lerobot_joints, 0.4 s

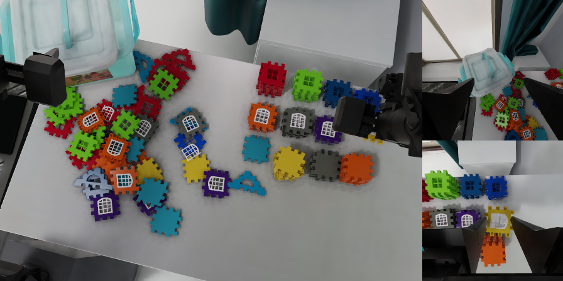R joints 7 115 93 -51 1 7, 446 -255 75, 28 2 -96, 1 -100 -2, 39. L joints 1 70 75 -43 0 1, 357 318 282, 78 2 -62, 1 -100 -1, 86. Camera 163 -7 785, 25 6 -97, 25 -97 0
{"right_j1.pos": 7.2, "right_j2.pos": 115.2, "right_j3.pos": 93.0, "right_j4.pos": -51.2, "right_j5.pos": 0.9, "right_j6.pos": 7.0, "right_grip.pos": 45, "left_j1.pos": 0.9, "left_j2.pos": 70.0, "left_j3.pos": 74.6, "left_j4.pos": -43.1, "left_j5.pos": -0.2, "left_j6.pos": 0.7, "left_grip.pos": 100}

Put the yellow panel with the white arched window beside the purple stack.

{"right_j1.pos": 7.5, "right_j2.pos": 116.4, "right_j3.pos": 88.8, "right_j4.pos": -46.0, "right_j5.pos": 1.4, "right_j6.pos": 7.0, "right_grip.pos": 0, "left_j1.pos": 0.9, "left_j2.pos": 70.0, "left_j3.pos": 74.6, "left_j4.pos": -43.1, "left_j5.pos": -0.2, "left_j6.pos": 0.7, "left_grip.pos": 100}
